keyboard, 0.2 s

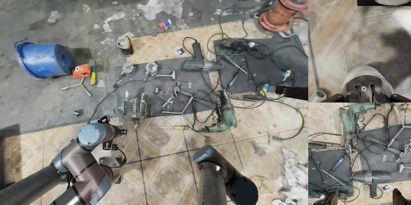R 414 312 112, -1 88 48, -100 -2 2, 88. L -226 692 -27, 0 100 -1, -100 0 1, 17. Camera 739, -1 97 23, 100 1 0

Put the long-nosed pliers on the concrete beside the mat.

L> r28 w3 z6
